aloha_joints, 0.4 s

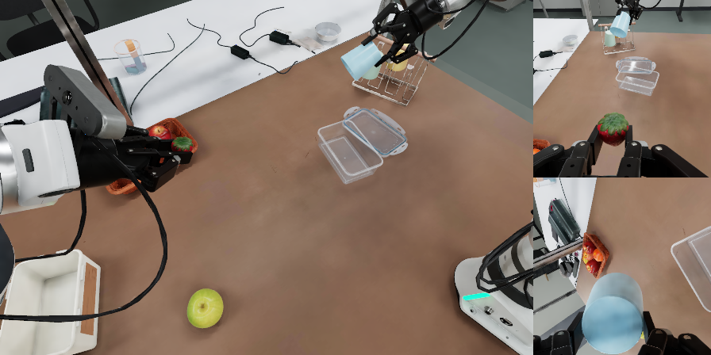R joints -29 10 0 -112 55 100 -5, 573 -615 326, 25 79 -57, -59 -34 -73, 62. L joints 9 19 -63 -108 -36 160 67, 490 -53 410, 13 -80 -59, -99 -15 -1, 28. Camera 168 -5 773, 46 -31 -83, -57 -82 -1
[0.153, 0.335, -1.092, -1.882, -0.621, 2.794, 1.175, 0.32, -0.509, 0.172, -0.001, -1.960, 0.954, 1.746, -0.094, 0.70]

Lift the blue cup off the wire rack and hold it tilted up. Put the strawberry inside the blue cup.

[0.205, 0.490, -1.210, -1.860, -0.662, 2.878, 1.386, 0.00, -0.455, 0.057, 0.091, -2.282, 1.325, 1.681, -0.357, 0.24]
